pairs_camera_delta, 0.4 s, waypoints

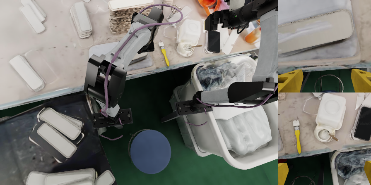R 338 -286 588, -13 -21 97, 99 -13 10, 94. L 2 -216 695, -14 -2 99, 98 -17 13, 61. Camera 769, 8 -29 -95

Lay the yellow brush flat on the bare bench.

L: position x=+131 y=-18 z=+94 rotation rx=-2.7 ry=-0.6 rz=-3.6 grip=-1
